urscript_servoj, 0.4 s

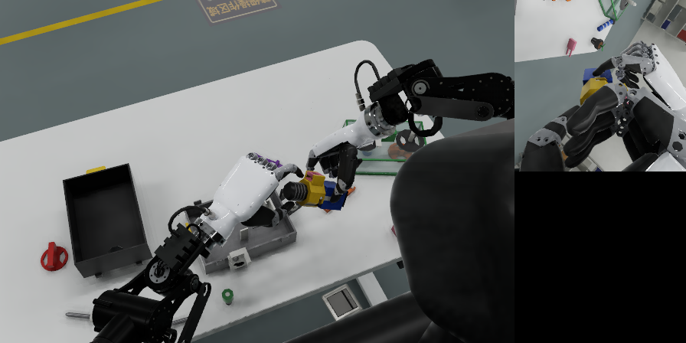R joints 88 -45 -7 88 -36 38 -22, 363 -121 198, -45 74 -51, 87 23 -43, 40, tips -68 109 188, -75 172 205, -73 119 151, -92 124 140, -112 129 130. L joints -41 16 -21 -73 104 34 -25, 373 -66 227, -23 -88 -41, 44 -47 77, 45, tips 48 107 185, 52 187 195, 53 126 143, 74 131 135, 94 134 126. Camera -26 173 968, 51 -22 -83, -39 -92 0
servoj([1.5323, -0.7832, -0.1150, 1.5296, -0.6298, 0.6662, -0.3919]) # right
rq_move(145) # right
set_thumb([-0.068, 0.109, 0.188]) # right
set_index([-0.075, 0.172, 0.205]) # right
set_middle([-0.073, 0.119, 0.151]) # right
set_ring([-0.092, 0.124, 0.140]) # right
set_little([-0.112, 0.129, 0.130]) # right
servoj([-0.7153, 0.2731, -0.3650, -1.2663, 1.8232, 0.5871, -0.4420]) # left
rq_move(128) # left
set_thumb([0.048, 0.107, 0.185]) # left
set_index([0.052, 0.187, 0.195]) # left
set_middle([0.053, 0.126, 0.143]) # left
set_ring([0.074, 0.131, 0.135]) # left
set_little([0.094, 0.134, 0.126]) # left

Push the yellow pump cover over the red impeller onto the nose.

servoj([1.5316, -0.7866, -0.1163, 1.5327, -0.6344, 0.6664, -0.3955]) # right
rq_move(255) # right
servoj([-0.6527, 0.4054, -0.4377, -1.4713, 1.8574, 0.5191, -0.3831]) # left
rq_move(104) # left
set_index([0.051, 0.188, 0.195]) # left
